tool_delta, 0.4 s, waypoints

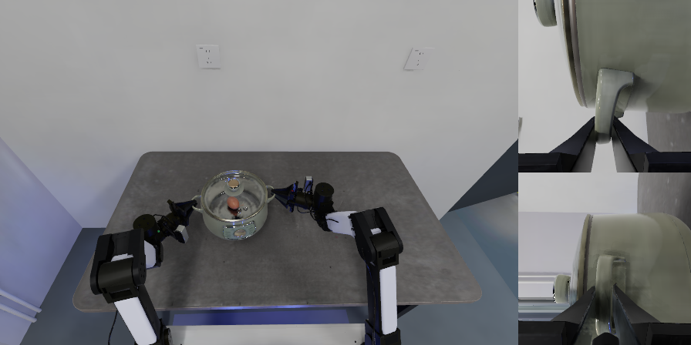R 70 715 594, -94 1 33, 1 100 -1, 12. L -218 717 540, 61 2 80, 1 100 -3, 12. Camera 884, 2 72 70, 100 -2 0

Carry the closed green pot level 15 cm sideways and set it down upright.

R478461553511500490488 L457474464507501512488
